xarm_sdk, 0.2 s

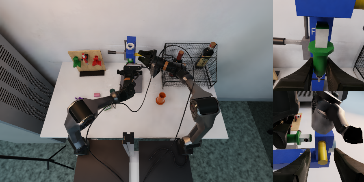R 422 -35 345, 41 91 4, -3 -3 100, 43. L 438 21 254, 98 -5 -18, -5 -100 1, 20. Camera -110 0 965, 46 -2 -89, 0 -100 2
right.set_servo_cartesian([422.4, -34.9, 345.1, 87.5, 0.8, 155.7])
right.set_gripper_position(366)
left.set_servo_cartesian([438.1, 21.5, 254.0, 177.6, -79.6, -0.7])
left.set_gripper_position(168)

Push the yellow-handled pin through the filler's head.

right.set_servo_cartesian([425.3, -34.4, 345.8, 87.3, 0.8, 155.0])
right.set_gripper_position(369)
left.set_gripper_position(58)
